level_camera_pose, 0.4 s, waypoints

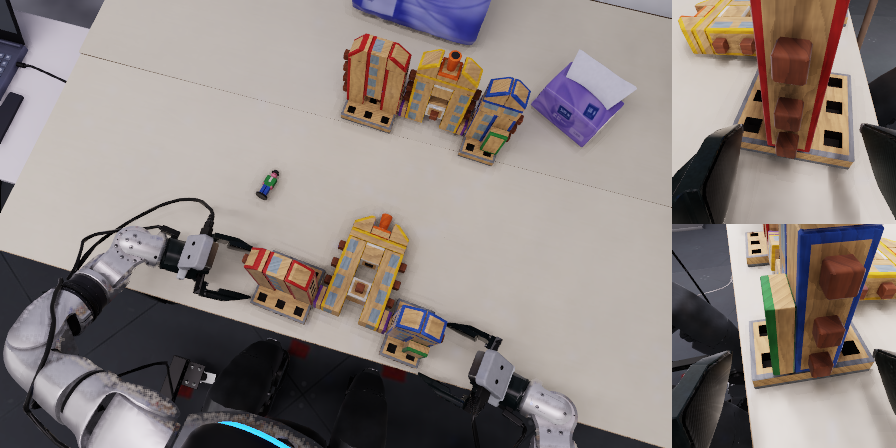R 155 805 40, -81 34 47, 51 1 86, 82. L -138 803 159, 91 37 -18, -19 -2 -98, 67. Camera 857, 0 96 29, 100 0 0
R539701260419534547551501586082 L465701290591537482481498402067

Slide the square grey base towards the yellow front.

R549695256431533565569500573083 L458696293594535503504500400012
